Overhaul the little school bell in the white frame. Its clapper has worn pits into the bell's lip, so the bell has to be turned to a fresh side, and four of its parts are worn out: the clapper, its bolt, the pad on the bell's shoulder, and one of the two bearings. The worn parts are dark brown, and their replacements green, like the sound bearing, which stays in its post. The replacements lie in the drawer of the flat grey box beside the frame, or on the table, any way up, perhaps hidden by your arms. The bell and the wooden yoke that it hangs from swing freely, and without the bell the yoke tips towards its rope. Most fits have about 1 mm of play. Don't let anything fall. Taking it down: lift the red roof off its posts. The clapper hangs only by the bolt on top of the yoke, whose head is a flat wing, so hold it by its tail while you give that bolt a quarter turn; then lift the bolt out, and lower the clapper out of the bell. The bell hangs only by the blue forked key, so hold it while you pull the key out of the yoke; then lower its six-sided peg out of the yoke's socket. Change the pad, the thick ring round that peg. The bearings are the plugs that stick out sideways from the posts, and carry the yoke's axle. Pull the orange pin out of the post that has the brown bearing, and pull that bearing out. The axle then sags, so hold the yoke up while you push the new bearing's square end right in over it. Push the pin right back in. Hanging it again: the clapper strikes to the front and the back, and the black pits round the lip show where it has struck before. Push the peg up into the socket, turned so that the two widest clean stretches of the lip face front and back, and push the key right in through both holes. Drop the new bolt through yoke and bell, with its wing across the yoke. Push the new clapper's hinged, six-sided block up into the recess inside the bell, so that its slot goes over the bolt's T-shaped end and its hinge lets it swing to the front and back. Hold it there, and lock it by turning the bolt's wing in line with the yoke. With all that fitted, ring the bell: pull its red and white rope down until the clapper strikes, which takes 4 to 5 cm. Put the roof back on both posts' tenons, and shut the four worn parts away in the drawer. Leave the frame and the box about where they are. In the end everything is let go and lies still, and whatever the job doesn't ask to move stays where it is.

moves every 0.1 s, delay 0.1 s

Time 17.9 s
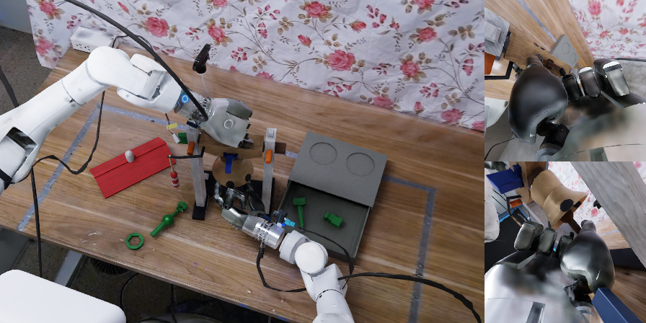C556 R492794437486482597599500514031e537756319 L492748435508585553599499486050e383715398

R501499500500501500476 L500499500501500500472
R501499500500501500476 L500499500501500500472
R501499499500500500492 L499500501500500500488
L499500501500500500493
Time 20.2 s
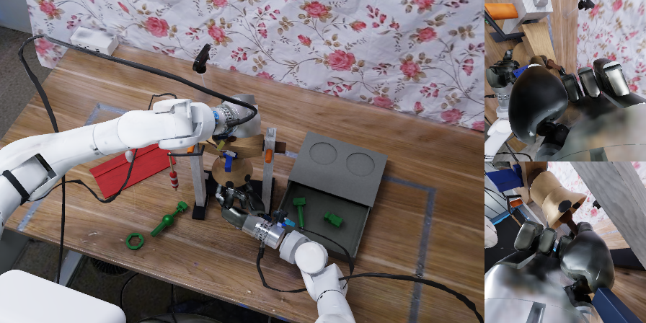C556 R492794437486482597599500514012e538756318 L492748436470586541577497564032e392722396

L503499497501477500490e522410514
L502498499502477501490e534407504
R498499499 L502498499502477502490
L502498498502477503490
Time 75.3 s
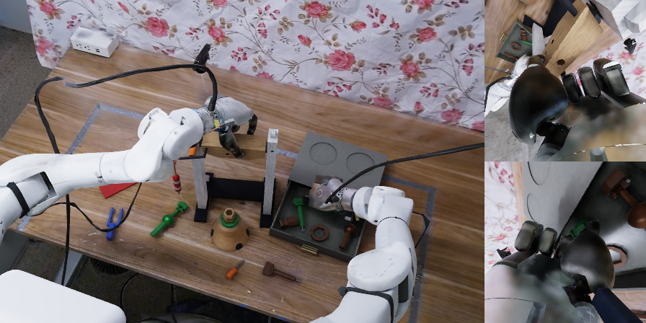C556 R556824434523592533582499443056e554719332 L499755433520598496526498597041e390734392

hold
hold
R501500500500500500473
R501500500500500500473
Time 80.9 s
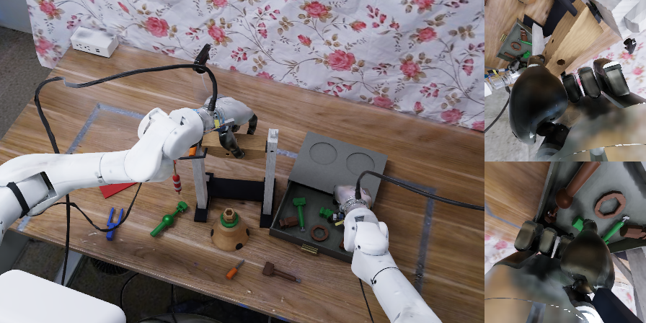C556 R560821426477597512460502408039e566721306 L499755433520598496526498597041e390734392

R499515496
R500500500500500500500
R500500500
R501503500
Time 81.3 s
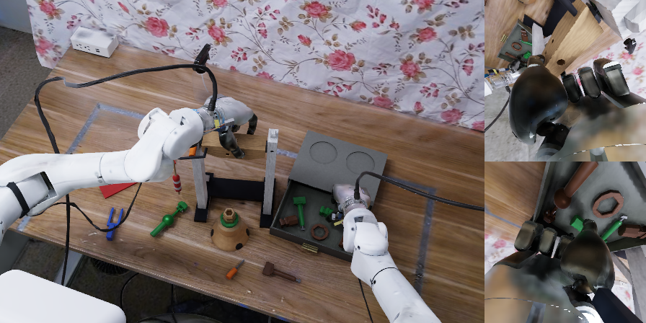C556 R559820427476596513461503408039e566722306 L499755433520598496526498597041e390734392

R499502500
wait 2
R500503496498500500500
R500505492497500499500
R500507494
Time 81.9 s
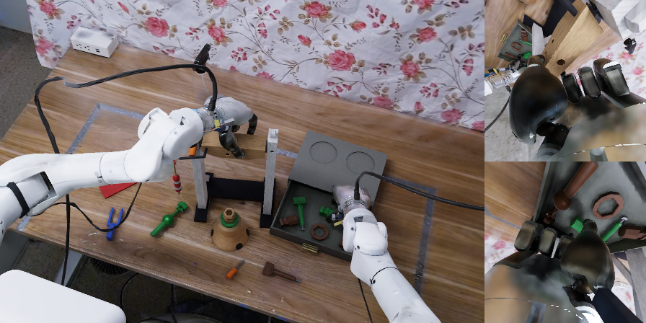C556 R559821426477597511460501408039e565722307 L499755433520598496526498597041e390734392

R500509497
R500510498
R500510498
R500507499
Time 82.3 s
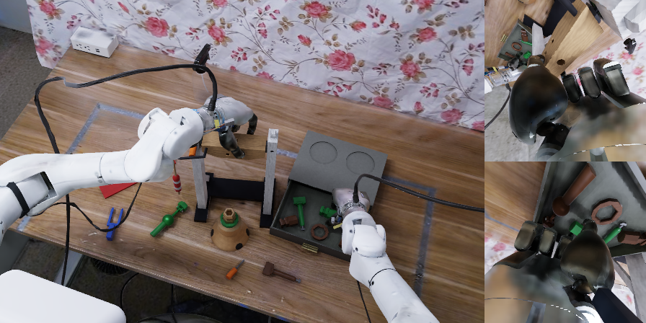C556 R559824425477597511460501408039e565723307 L499755433520598496526498597041e390734392

R500504499
R499502499
hold
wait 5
R500500500499500500476
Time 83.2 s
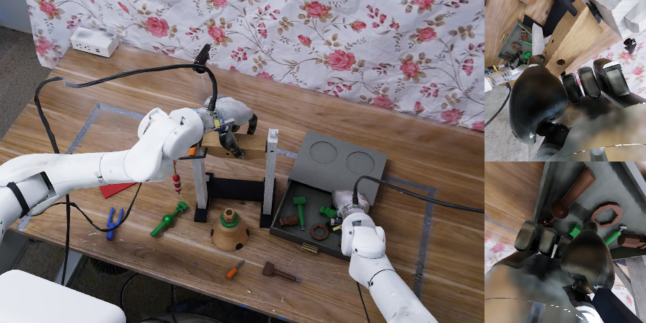C556 R559825425477597510460501408039e565723307 L499755433520598496526498597041e390734392

R500500500499500500476
R501499501500500500491
R502499501500500500495
R501499501500500500495
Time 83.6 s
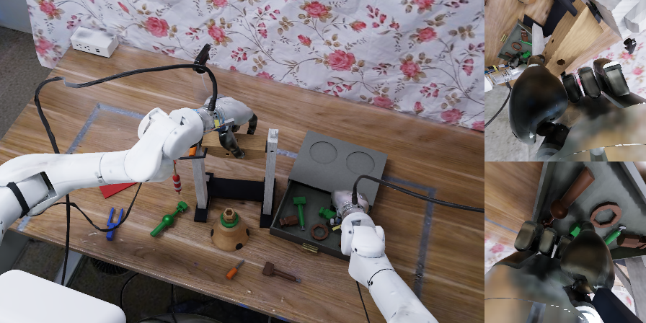C556 R559825425477597510461500408023e565723308 L499755433520598496526498597041e390734392

R500499500500500500495
R500499500500500500505
hold
hold
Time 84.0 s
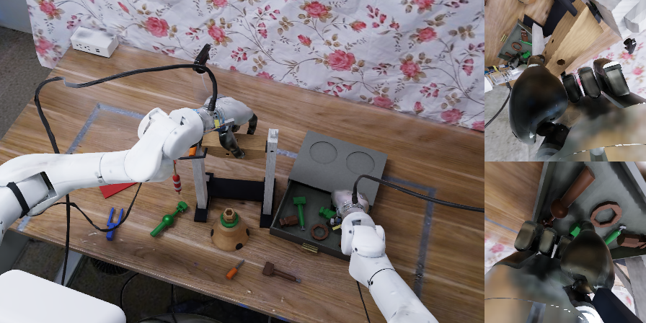C556 R559825425477597510461500408023e565723307 L499755433520598496526498597041e390734392

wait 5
R499490500
R499479499
R497462500
R495451501
R485442505501495501500
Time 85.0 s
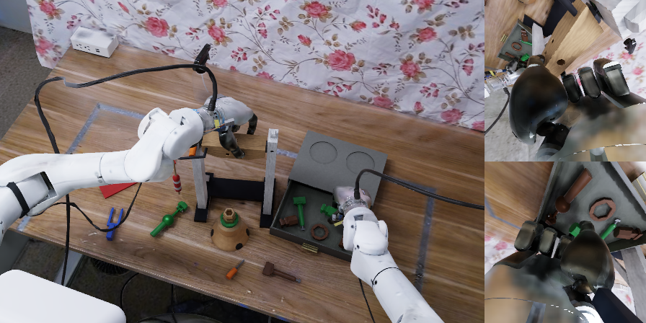C556 R559816423477597508460499408023e567719304 L499755433520598496526498597041e390734392

R476438508502491501500
R472435510502490500500
R472435510502490500500
R472435510502489500500
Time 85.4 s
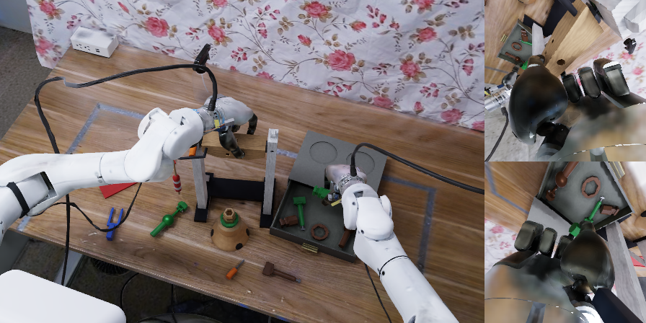C556 R550794425476597506470499405023e569710301 L499755433520598496526498597041e390734392

R473435509502490500500
R473436509502490500500
R473437509502490500500e500489507
R475447508501492500500e499492509
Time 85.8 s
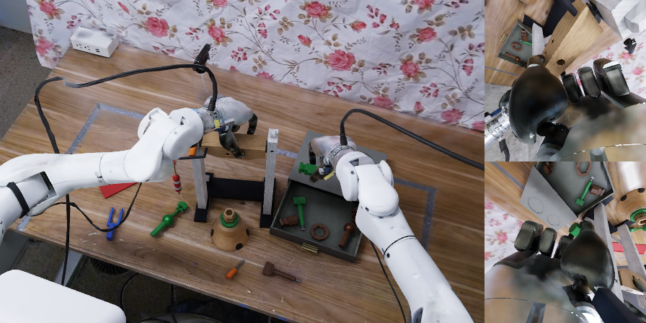C556 R540770427475597503484499401023e570703301 L499755433520598496526498597041e390734392

R475457508501494501500
R478477505501496501500
R481489504
R489498501
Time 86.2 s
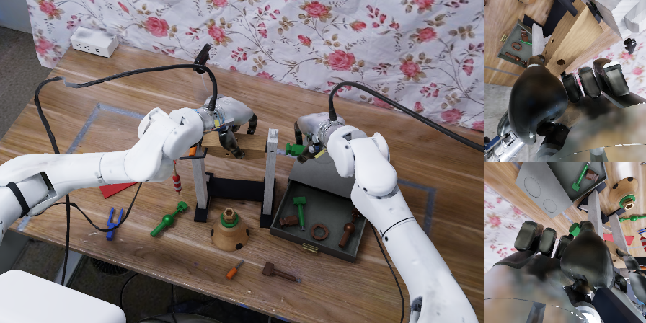C556 R531756429474597502491500400023e569701304 L499755433520598496526498597041e390734392

R494499501
hold
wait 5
R498500500500496499500 L500501500
R497500501500493499500
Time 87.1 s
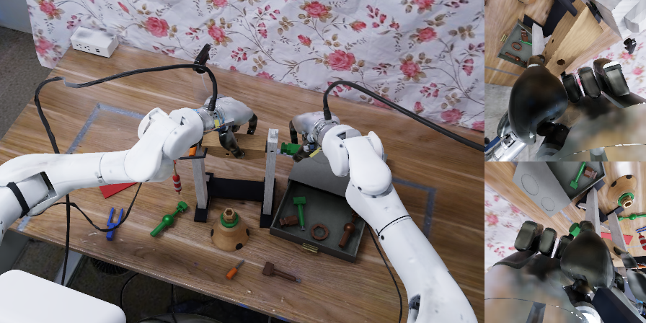C556 R529756430474597502492500400023e569701305 L499755433520598496526498597041e390734392

R496500501500494499500
R495500501 Le498488506
R493501501 Le498486507
R492501500
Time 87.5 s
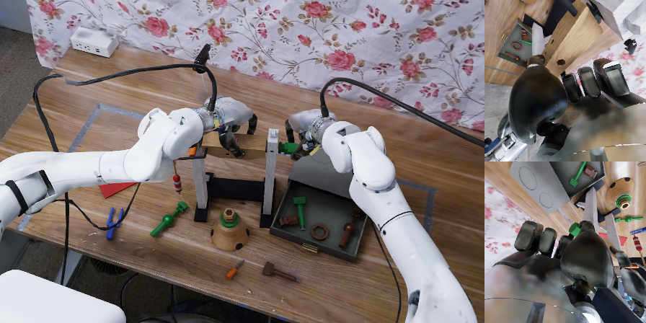C556 R527755430475597501498500400023e569701307 L499755433520598496526498597041e389732392

R492502500
R490501500
R488501500 Le499489505
R487500500 Le499487505
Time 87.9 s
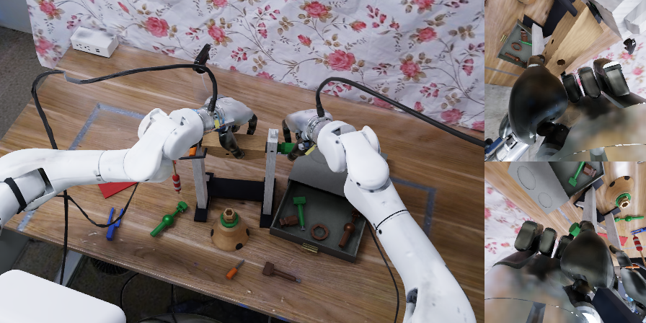C556 R525756430475597500498500400023e569701308 L499755433520598496526498597041e389731393

R489500500
R490500500
R493500500
R494500500
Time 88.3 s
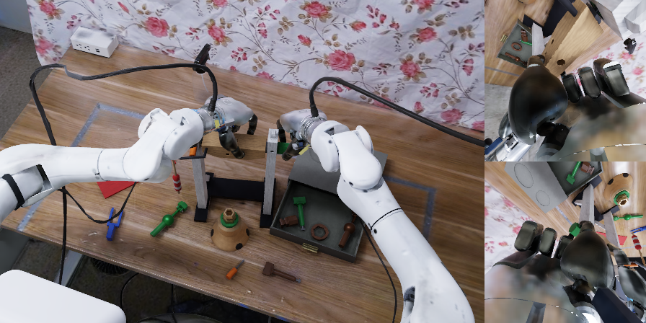C556 R522756431475597500498500400023e568701309 L499755433520598497526498597041e388728394

R497500500
R497500500
R498500500
hold
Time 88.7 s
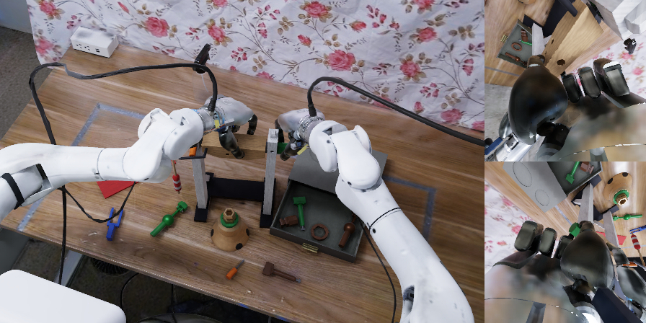C556 R522756431475597500498500400023e568701309 L499755433520598496526498597041e388728394

hold
hold
R499500500500500500521
R499500500500500500521
R502491499500500500512
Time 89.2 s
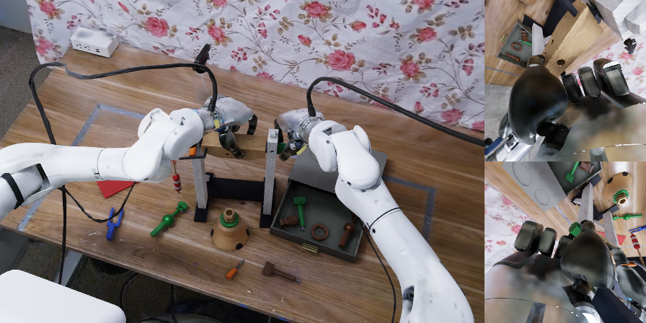C556 R521756431475597501499500400032e568701309 L499755433520598496526498597041e388728394

R506482499
R512472496
R518468492501500499500
R524474476501497496500
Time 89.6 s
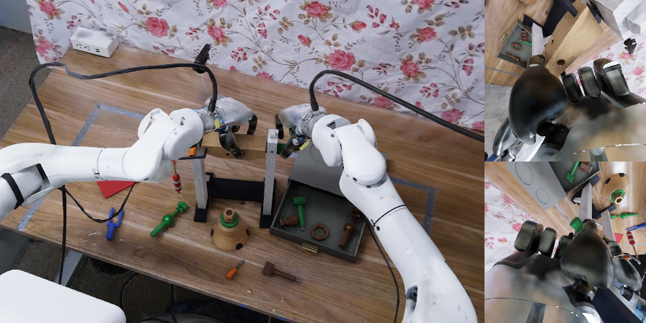C556 R523749429475597500500500400039e569699307 L499755433520598496526498597041e388728394

R526481462502495493500
R510500456502492488500
R492514457502489484500
R472531462501485483500
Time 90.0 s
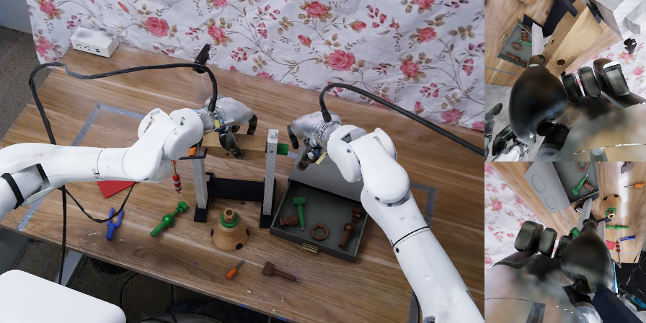C556 R528744415488599501509502400039e571696295 L499755433520598496526498597041e388728394

R465541467500485483500
R461548472499486486500
R461550476499486488500
R463552479499486490500
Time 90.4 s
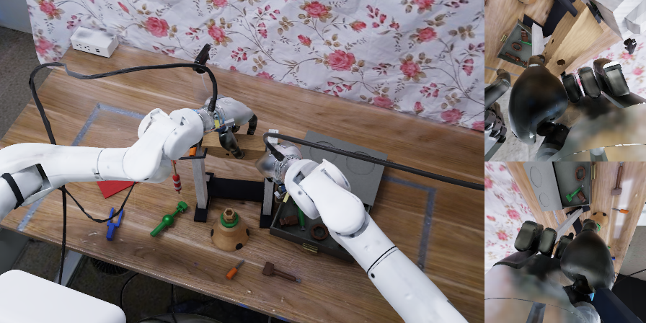C556 R515759404510599503530500405039e571700293 L499755433520598496526498597041e388728394

R464554479499486492500e498527512
R467556479499486494500e497529509
R468557479499485496500
R473558480499485497500
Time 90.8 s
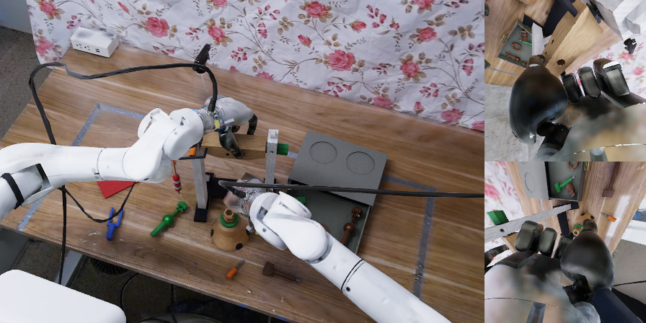C556 R502779397520598508549497413039e570708297 L499755433520598496526498597041e388728394

R477561478498485498500
R483561478499486501500
R487561478499485503500
R495554479499488503500
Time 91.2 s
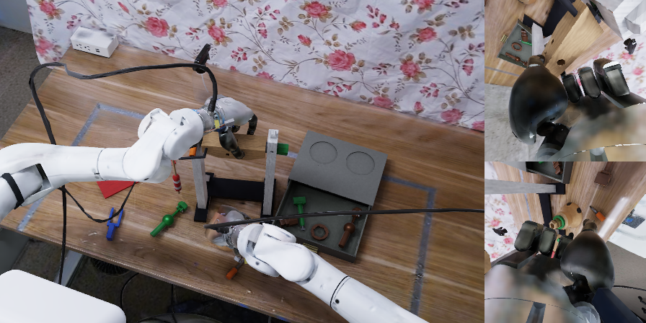C556 R492800390519597514567498426039e568717298 L499755433520598496526498597041e388728394

R499547482499490503500
R501532488499494502500
R503523492499496501500
R502511497
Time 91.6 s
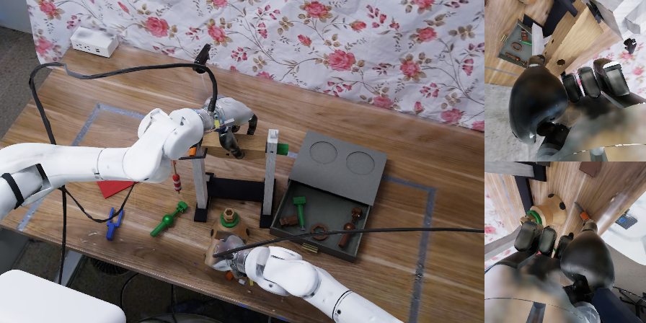C556 R490815384512598515577500436039e568721296 L499755433520598496526498597041e388728394

R504506498e499505496
R503502500e499504496
R504501501
R504501502
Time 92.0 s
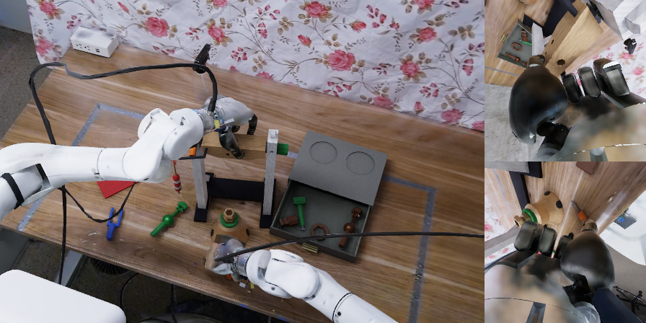C556 R489817383511598515578501438039e567723296 L499755433520598496526498597041e388728394

R504501501
R503501501
R502501501
hold
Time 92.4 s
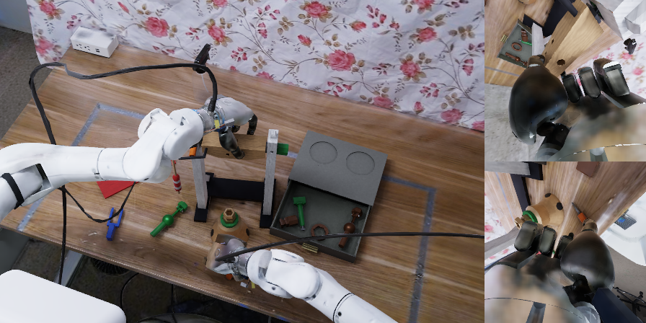C556 R490817384512598515578500437039e567723296 L499755433520598496526498597041e388728394

hold
hold
hold
R501507500500500500485
R501514500500499500485
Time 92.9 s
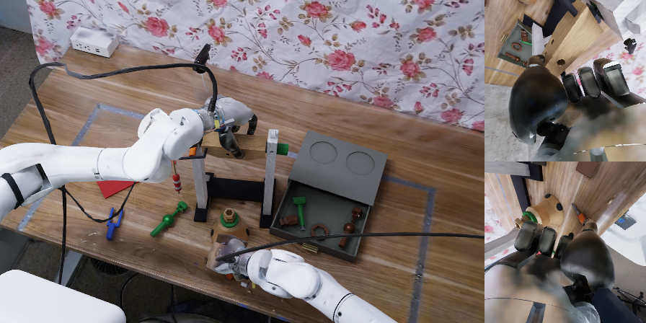C556 R491818384512598516578500437036e567723296 L499755433520598496526498597041e388728394

R500521498500498500494
R499524497
R499521497
R499517497
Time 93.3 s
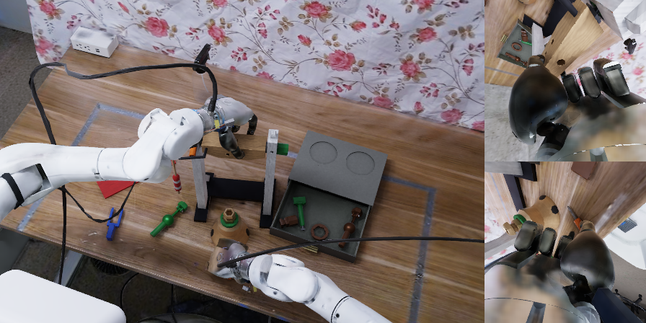C556 R491825384512598517579500438025e566726297 L499755433520598496526498597041e388728394

R499509498
R499504498
hold
hold
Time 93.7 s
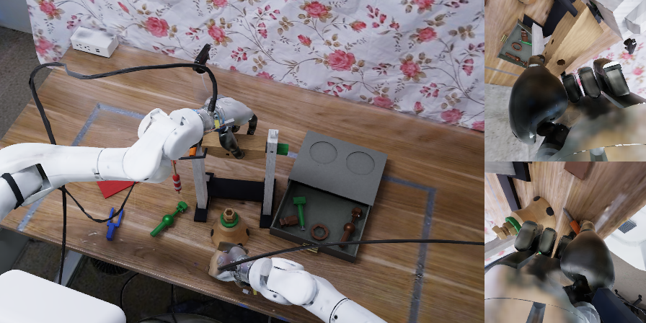C556 R491828384512598516579500438025e566727297 L499755433520598496526498597041e388728394

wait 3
R499500500500500500487
R499500500500500500487
R500500500500500500495
hold
hold
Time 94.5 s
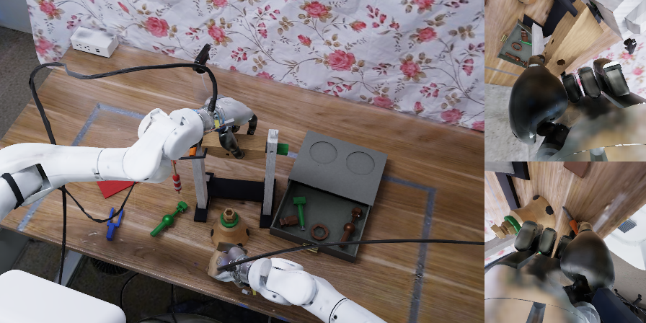C556 R491828384512598516579500438012e566727297 L499755433520598496526498597041e388728394

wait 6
R500500500500500500494
R500500500500500500494
hold
hold
hold
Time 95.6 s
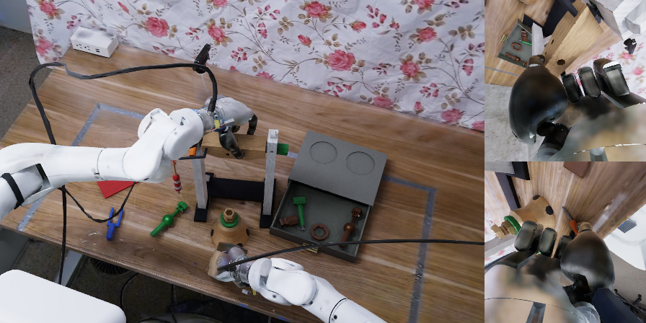C556 R491828384512598516579500438011e566727297 L499755433520598496526498597041e388728394

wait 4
R500490500
R500480500
R501464503
R501455504
R508448512503494499500
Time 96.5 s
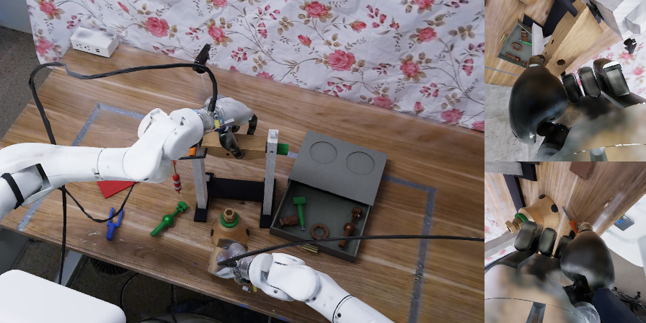C556 R491819383512598515578500438011e567723296 L499755433520598496526498597041e388728394

R514445518504488499500
R521441525505486498500
R524439528506486498500
R524438528506486498500
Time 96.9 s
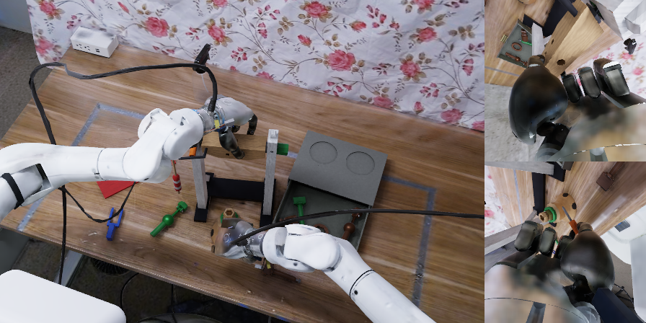C556 R496799388510597520588501452011e569713297 L499755433520598496526498597041e388728394

R524439527506486498500
R524439527506486498500
R524439527505486498500e497485524
R522440526505487498500e495485527
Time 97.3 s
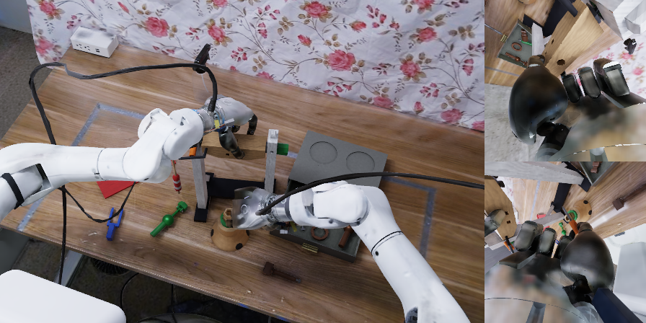C556 R504776396507596527596501471011e569705303 L499755433520598496526498597041e388728394

R520442526505487498500
R517454523504490498500
R513463522504493499500
R507480519502496500500
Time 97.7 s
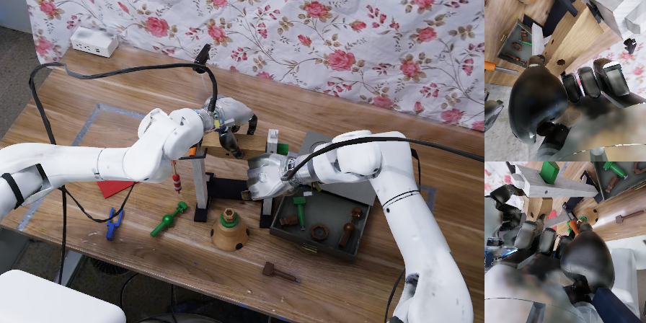C556 R512757405504594533599500488011e567699313 L499755433520598496526498597041e388728394

R503491517e495485513
R501498509e497488507
R502501503
hold
